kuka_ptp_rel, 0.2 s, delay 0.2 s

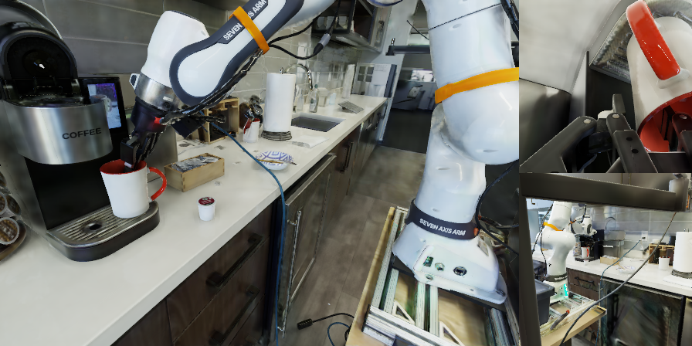R joints 13 21 16 -113 -5 158 0, 622 344 129, 32 24 -92, -50 86 5, 31. Camera 88 642 376, 48 -78 -41, -83 -55 6

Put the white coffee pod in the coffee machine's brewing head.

PTP_REL {A1 -1.24, A2 -4.13, A3 1.13, A4 -2.19, A5 1.89, A6 -1.81, A7 -1.42}
GRIP(30.4)
